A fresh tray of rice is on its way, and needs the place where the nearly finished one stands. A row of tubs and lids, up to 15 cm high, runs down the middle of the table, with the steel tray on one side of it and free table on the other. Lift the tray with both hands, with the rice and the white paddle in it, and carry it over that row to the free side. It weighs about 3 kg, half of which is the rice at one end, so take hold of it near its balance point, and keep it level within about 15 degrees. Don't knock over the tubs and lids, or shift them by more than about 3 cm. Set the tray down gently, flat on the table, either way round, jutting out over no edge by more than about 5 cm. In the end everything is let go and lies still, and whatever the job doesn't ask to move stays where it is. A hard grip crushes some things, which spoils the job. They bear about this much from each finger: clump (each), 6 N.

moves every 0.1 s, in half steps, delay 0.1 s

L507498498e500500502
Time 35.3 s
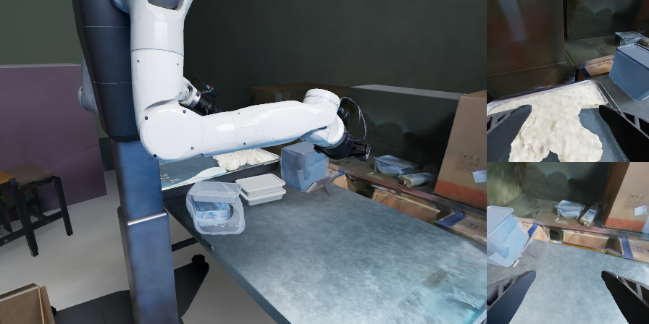C519 R575570459553557562577498437083e467534395 L487571581578557527533500405083e391535499

L523490491501506496500e501500511
L546480480500512492500e503498521
L565472471499518489500e504496534
L580466460499522487500e506494543
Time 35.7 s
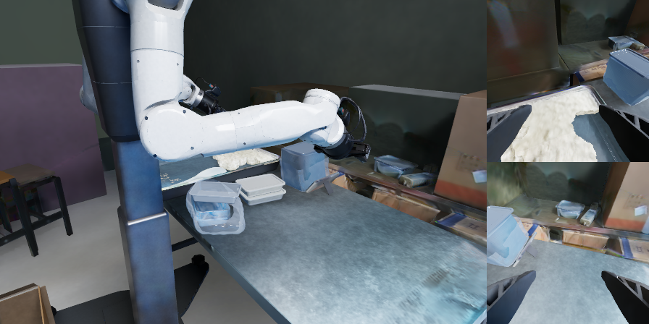C519 R575570459553557562577498437083e467534395 L495568577582553521525498403083e392534503

L588462452499526485500e508492549
L591464438498528485500e508488558
L585470432497530487500e507484564
L576480426494532490500e508478568
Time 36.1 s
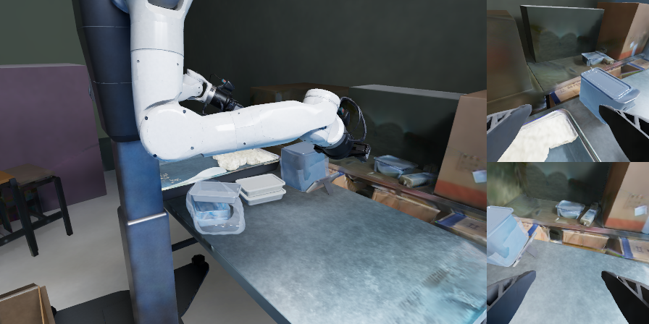C519 R575570459553557562577498437083e467534395 L513560565590543502505495400083e393532514

L561490427493528494500e507472572
L546502431492526500500e505466573
L527516441489524503500e505460573
L508530461488518507500e503454573
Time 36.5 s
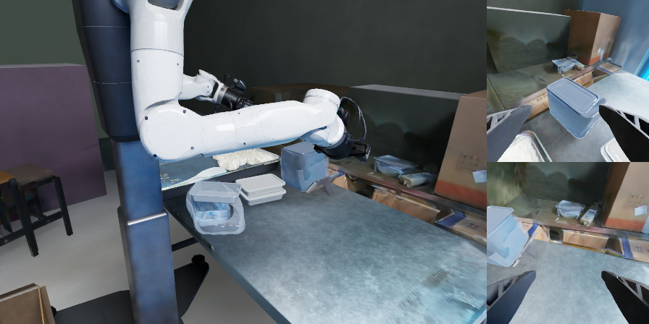C519 R575570459553557562577498437083e467534395 L523559550589540481485487402083e394525529

L489548479488512514500e497450569
L470558503489506518500e496444567
L454564530491498520500e491440562
L437568556492490523500e486438556
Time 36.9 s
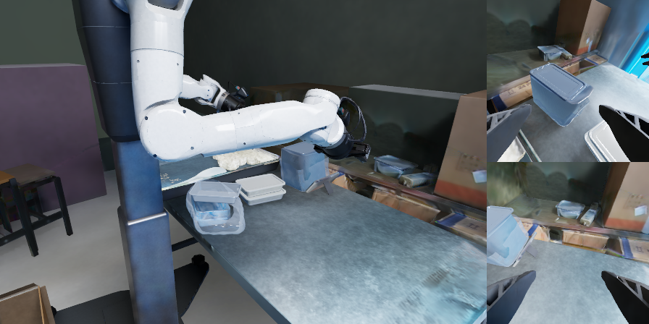C519 R575570459553557562577498437083e467534395 L518570549583548473483476404083e392514543

L421568579494482525500e484436550
L407566603496476526500e479434542
L395558618498472524500e479436536
L381550631501466523500e474436529
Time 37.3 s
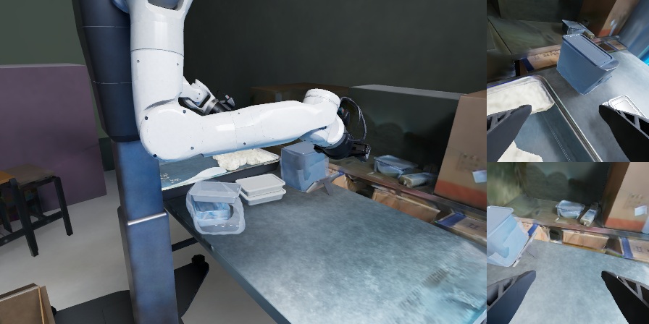C519 R575570459553557562577498437083e467534395 L499584568577561483504470405083e388501552

L371538637503462521500e472440522
L366528634503462519500e471444516
L367516630504462517500e472450512
L369508620506464516500e474456506
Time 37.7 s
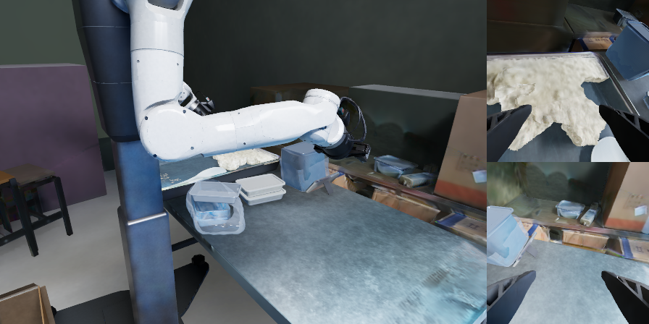C519 R575570459553557562577498437083e467534395 L472590596570572505534473410083e383489556

L377500606507468512500e476460504
L390496586506470510500e479466501
L411494569506476510500e482474500
L435494548504484507500e488482499
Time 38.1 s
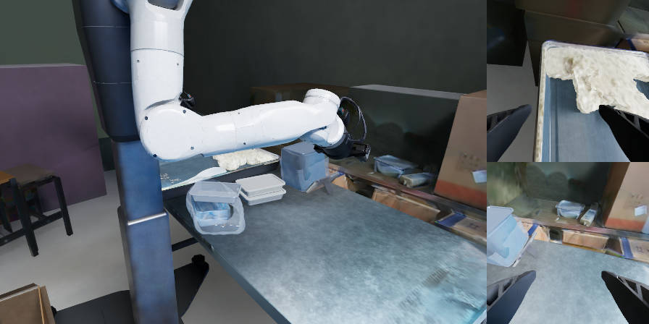C519 R575570459553557562577498437083e467534395 L449590614561576522554480418083e378482556

L462494528503490503500e492490500
L485496513e496496499
hold
hold
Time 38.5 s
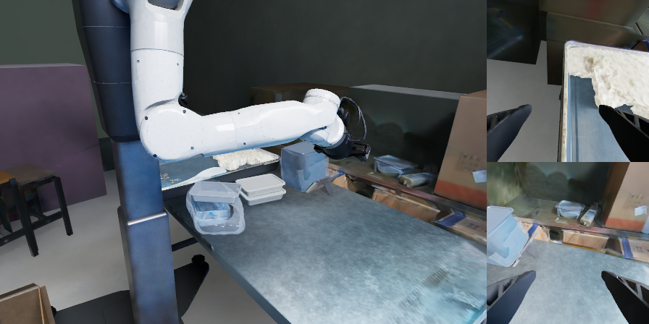C519 R575570459553557562577498437083e467534395 L444589618558577526558483421083e377481556

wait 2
R501498506e502500500
R501494523504500499500e503500503
R501484548511498497500e508502508
R499478570513498497500e511502513
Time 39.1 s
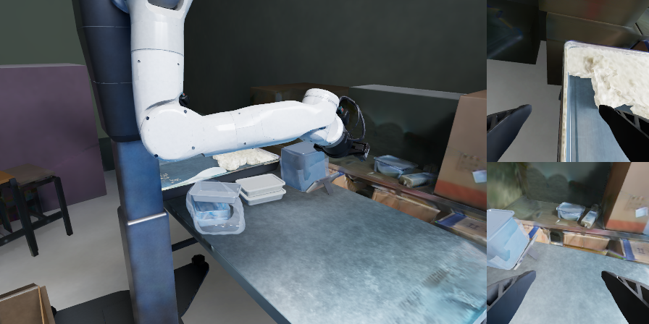C519 R576569463553555565577499437083e468534396 L444589618559577526558482421083e377481556

R496472590517498498500e516502518
R490466609521498497500e518502521
R485464620523498499500e519502523
R475464628524498502500e522502526
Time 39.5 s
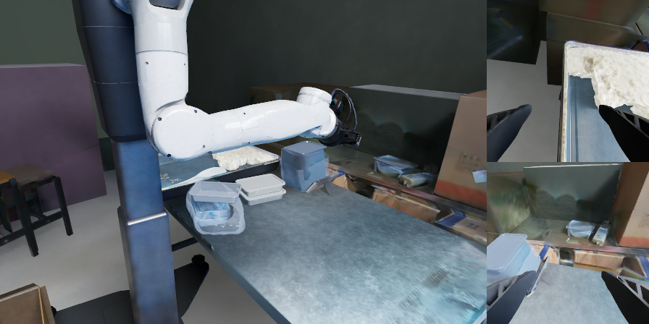C519 R575562483554544572577507437083e471535400 L444589618559577526558482421083e377481556

R469462633526500504500e524500529
R457468634524500510500e525500531
R447472631521500514500e527498533
R438480627517500516500e529498534
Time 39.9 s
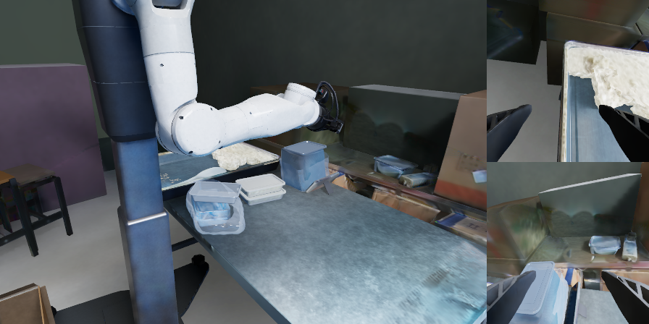C519 R567555509553534577575523438083e476535406 L444589618559577526558482421083e377481556

R428490618512500519500e529496534
R417502609507500520500e529494534
R410516597503500523500e527494531
R403530585496498524500e527492533
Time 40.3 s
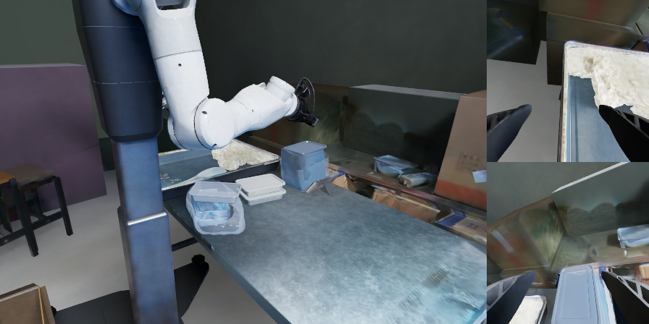C519 R552556530549538578568539438083e482534412 L444589618559577526558482421083e377481556

R401540568488498524500e527492531
R399550551482498522500e526490529
R399554535481498520500e524490529
R403560519477498519500e520490526
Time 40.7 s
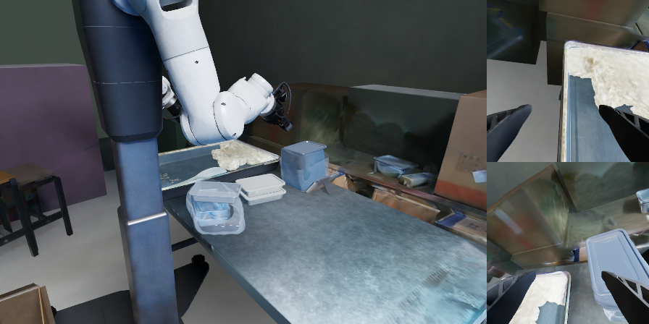C519 R532566541542554573560543433083e487532418 L444589618559577526558482421083e377481556

R410562505474498514500e521490524
R421558495474498512500e519490521
R432554485475496510500e516492518
R445544480476498506500e513492515
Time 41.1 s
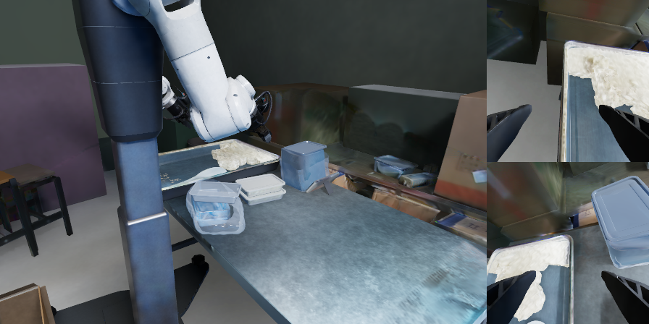C519 R516579539534571561557536426083e491530422 L444589618559577526558482421083e377481556

R457536481481498503500e511494513
R468524486487498503500e508496508
R484516490492498500500e505498505
R495506497e501498502
